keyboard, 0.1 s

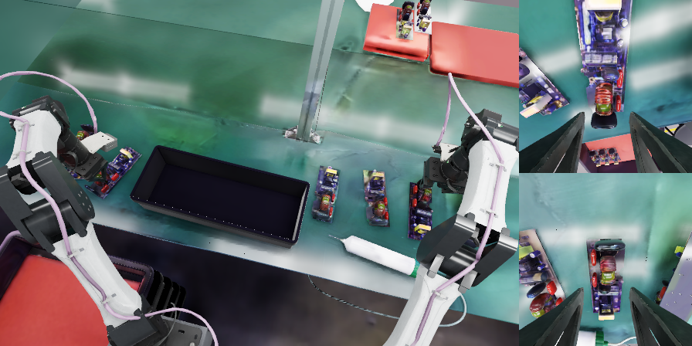R 458 733 344, 2 100 3, 97 -1 -25, 49. L -451 746 391, 0 100 -1, 86 -1 -51, 48. Camera 814, 0 89 47, 100 0 0

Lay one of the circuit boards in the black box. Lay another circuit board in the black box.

R> f9 x1 L> f5 s1 x1
